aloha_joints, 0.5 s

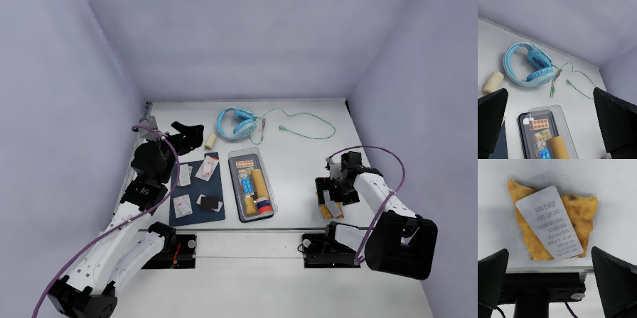R joints -12 67 34 -49 -2 -13, 152 -339 43, 14 0 -99, 3 -100 1, 96. L joints -21 43 40 3 -11 -39, 304 200 320, 98 -17 -1, -13 -77 62, 96. Camera -114 37 846, 51 0 -86, 0 -100 0
[-0.367, 0.751, 0.694, 0.055, -0.188, -0.674, 1.00, -0.202, 1.175, 0.599, -0.855, -0.027, -0.227, 1.00]

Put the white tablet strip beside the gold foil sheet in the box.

[-0.367, 0.751, 0.694, 0.055, -0.188, -0.674, 1.00, -0.252, 1.178, 0.586, -0.825, -0.048, -0.300, 1.00]
